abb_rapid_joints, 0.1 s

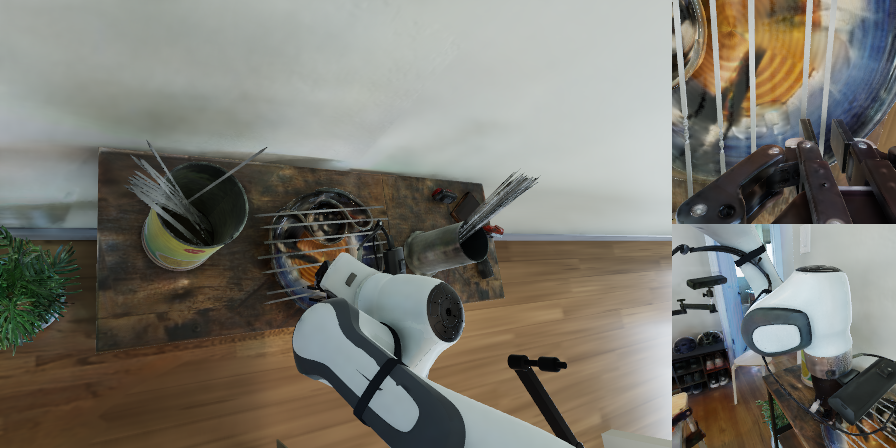R joints -17 14 0 -144 16 167 -128, 477 -158 71, 17 0 -99, -98 -9 -17, 19. Camera 447 197 769, 20 -51 -84, -12 -86 49
MoveAbsJ [-16.9,14.1,-0.3,-143.6,15.9,166.5,-127.9], vmax, fine, tool0;
g_MoveTo 18.6;

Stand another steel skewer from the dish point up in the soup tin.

MoveAbsJ [-17.0,14.7,0.0,-143.7,16.3,167.5,-128.1], vmax, fine, tool0;
g_MoveTo 18.7;
